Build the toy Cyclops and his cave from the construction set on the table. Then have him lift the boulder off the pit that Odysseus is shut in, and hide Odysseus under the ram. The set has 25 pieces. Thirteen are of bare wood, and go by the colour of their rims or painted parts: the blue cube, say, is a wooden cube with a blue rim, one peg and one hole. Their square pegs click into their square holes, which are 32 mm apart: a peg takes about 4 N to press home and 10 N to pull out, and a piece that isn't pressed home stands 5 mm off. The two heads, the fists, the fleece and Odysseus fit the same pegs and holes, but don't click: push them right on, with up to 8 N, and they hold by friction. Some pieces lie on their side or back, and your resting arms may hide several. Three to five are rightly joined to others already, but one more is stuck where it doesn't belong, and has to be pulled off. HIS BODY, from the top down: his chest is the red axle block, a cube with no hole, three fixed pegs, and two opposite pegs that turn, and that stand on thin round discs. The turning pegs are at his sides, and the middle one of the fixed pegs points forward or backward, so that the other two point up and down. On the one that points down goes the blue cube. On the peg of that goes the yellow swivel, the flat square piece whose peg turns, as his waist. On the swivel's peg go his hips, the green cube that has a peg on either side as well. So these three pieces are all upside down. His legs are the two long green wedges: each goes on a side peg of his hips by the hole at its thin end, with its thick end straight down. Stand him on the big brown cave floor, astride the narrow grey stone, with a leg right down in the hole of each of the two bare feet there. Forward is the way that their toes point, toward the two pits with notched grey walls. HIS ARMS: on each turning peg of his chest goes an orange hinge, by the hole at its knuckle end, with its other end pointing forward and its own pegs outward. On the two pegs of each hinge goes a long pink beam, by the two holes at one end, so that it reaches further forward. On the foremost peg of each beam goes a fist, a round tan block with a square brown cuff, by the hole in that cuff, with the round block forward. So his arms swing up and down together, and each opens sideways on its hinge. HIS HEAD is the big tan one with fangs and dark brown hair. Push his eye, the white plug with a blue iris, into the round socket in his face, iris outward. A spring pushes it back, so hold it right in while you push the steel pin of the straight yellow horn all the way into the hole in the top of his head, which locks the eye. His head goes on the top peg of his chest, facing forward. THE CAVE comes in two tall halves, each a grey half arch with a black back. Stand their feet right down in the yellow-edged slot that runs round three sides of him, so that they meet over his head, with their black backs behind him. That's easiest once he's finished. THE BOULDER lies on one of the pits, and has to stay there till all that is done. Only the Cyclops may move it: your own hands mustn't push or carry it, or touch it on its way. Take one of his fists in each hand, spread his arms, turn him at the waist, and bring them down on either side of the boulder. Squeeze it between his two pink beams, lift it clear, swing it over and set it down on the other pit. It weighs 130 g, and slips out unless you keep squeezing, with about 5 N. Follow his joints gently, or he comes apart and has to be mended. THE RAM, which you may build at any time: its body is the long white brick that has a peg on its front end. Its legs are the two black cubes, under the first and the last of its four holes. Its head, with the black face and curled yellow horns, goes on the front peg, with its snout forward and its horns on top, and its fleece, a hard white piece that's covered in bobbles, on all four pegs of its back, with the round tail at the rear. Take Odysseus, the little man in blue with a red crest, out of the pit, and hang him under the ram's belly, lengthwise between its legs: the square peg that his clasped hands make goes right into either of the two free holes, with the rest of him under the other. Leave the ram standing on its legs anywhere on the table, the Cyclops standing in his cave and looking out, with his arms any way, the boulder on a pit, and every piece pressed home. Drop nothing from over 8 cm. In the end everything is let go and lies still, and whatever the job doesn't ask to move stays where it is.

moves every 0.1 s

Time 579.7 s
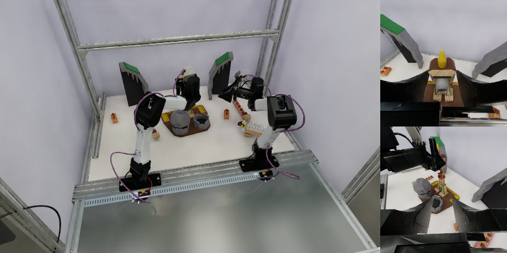C543 R540689519408496538538500593049 L487685538463499593593495537072

L508513505496502504490
L508513505496502504490
L508513505496502504490
L509513505496502504490
L509513505497502504490
L509513505497502504490
L509512505497502504490
L509512505497502504490
L508512505497502504490
L508512505497502504490
L508512505497502504490
L509512505497502504490
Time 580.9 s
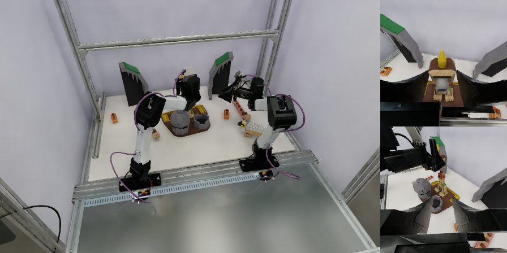C543 R540689519408496538538500593049 L487685538463500593593495537072

L509512505497502504490
L508510504497502503490
L506506504498502503490
L506504503498502502490
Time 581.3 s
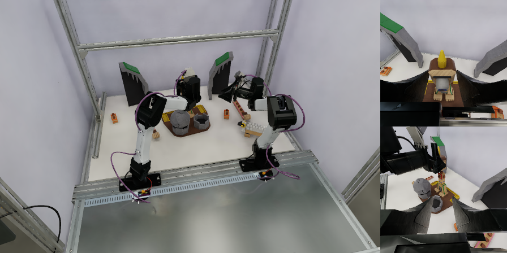C543 R540689519408496538538500593049 L487687539463501593593497537072

L506504503498502502490
L506504503498502502490
L506504503499502502490
L506504503499502502490
L505504503
L505504503
L505504503
L505504503
L505504503
L504504502
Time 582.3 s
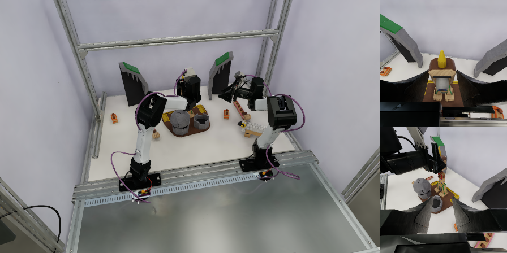C543 R540689519408496538538500593049 L488687539463501593593498537072

L504504502
L503503501
L502501500
L502501500
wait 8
